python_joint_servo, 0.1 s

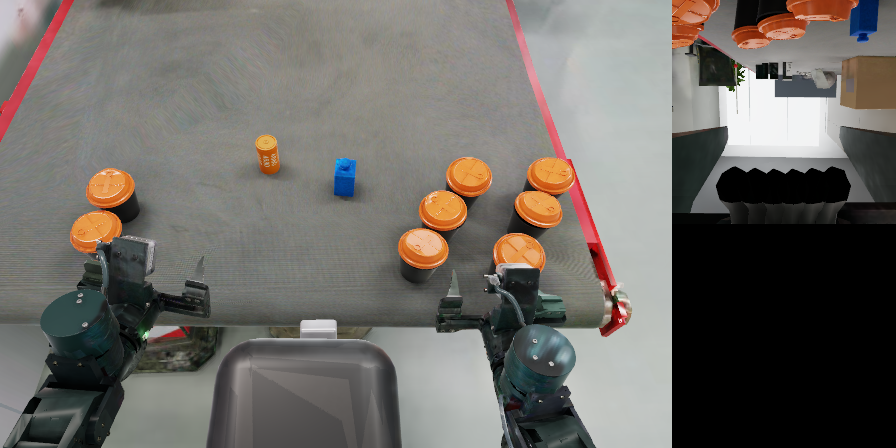R joints 10 38 13 15 9 2, 297 -223 232, 97 4 -23, -4 100 -1, 87. L joints -6 38 25 -3 5 6, 296 228 267, 94 -15 -30, 17 98 5, 87. Camera -17 -1 842, 55 0 -84, 2 -100 2
right.servo_j([0.181, 0.655, 0.225, 0.254, 0.161, 0.032])
right.gripper.move(0.087)
left.servo_j([-0.107, 0.655, 0.434, -0.060, 0.091, 0.105])
left.gripper.move(0.087)

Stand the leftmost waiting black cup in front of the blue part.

right.servo_j([0.290, 1.034, 0.332, 0.457, 0.278, 0.091])
left.servo_j([-0.163, 1.042, 0.698, -0.102, 0.149, 0.177])
